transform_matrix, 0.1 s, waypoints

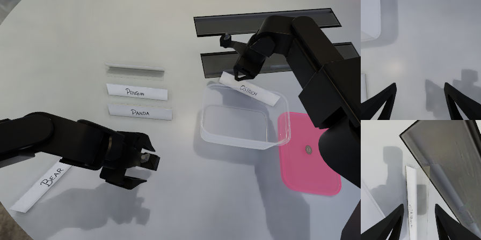R 644 -207 62, 8 10 -99, 87 -49 2, 44. L 347 75 104, -8 -53 -85, -97 25 -7, 69. Camera 271 2 562, 39 -2 -92, -1 -100 2
right matrix: 0.480 0.873 0.083 0.644 0.868 -0.486 0.098 -0.207 0.126 0.025 -0.992 0.062; gripper: 0.044
left matrix: -0.249 -0.966 -0.075 0.347 -0.813 0.250 -0.526 0.075 0.527 -0.070 -0.847 0.104; gripper: 0.069

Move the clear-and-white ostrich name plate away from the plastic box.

right matrix: 0.476 0.877 0.064 0.640 0.873 -0.480 0.093 -0.206 0.112 0.011 -0.994 0.035; gripper: 0.030
left matrix: -0.250 -0.965 -0.076 0.347 -0.810 0.252 -0.529 0.075 0.530 -0.071 -0.845 0.104; gripper: 0.070
